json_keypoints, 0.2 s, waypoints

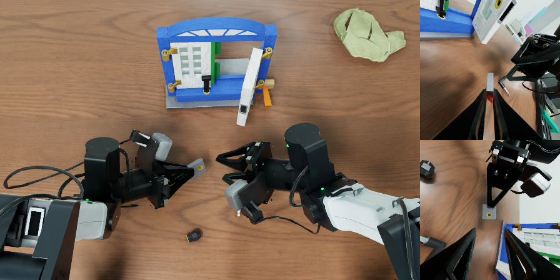R 272 5 88, 24 86 -46, 57 26 78, 45. L 270 83 68, 34 -85 -40, -61 -52 59, 10. Camera 34 36 901, 34 0 -94, 0 -100 0
{"right": {"points": [243.7, -97.2, 143.6, 253.6, -2.9, 63.1, 290.9, 13.9, 113.8]}, "left": {"points": [229.4, 185.1, 115.6, 261.2, 75.3, 76.4, 279.4, 90.8, 58.9]}}

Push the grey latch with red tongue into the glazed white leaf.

{"right": {"points": [244.1, -99.0, 143.9, 254.0, -5.2, 62.6, 291.3, 12.3, 114.2]}, "left": {"points": [230.3, 185.2, 116.1, 265.4, 77.8, 74.4, 277.7, 88.3, 62.6]}}
